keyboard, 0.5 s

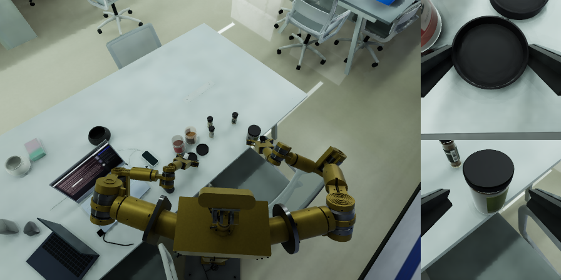R 308 1287 723, -3 68 73, 100 0 5, 90. L -112 1414 632, 23 82 52, 92 0 -40, 83. Camera 1423, 1 88 48, 100 -1 0

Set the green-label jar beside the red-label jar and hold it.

R> a3 f6 w2 L> d1 f1 s1 z8
